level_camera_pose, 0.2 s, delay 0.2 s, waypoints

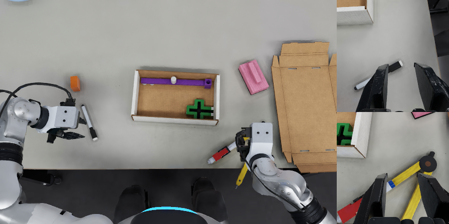R 202 863 186, -3 74 67, 100 4 1, 35. L -215 838 202, 61 79 -4, -7 1 -100, 30. Camera 938, 0 96 28, 100 0 0
R551716296497574567600504501035 L446709301561579496493501400030

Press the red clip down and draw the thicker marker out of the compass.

R550715297481574565596501527034 L446709301561579496493500400030
